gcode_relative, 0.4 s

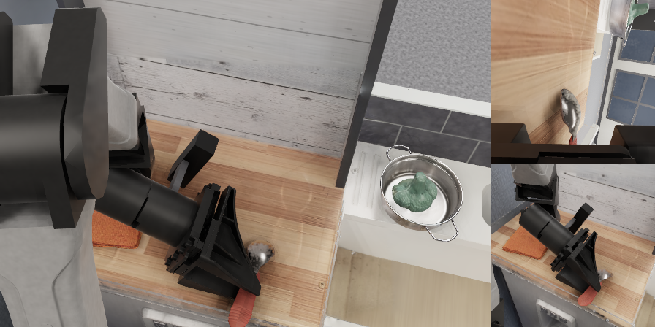R 207 -70 23, -1 -89 -46, 7 -46 88, 30. Camera -12 -128 603, 55 14 -82, 25 -97 0

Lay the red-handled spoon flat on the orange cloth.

G91 G1 X-0.3 Y-0.4 Z0.0 A0.2 B0.1 C0.1 S32.3
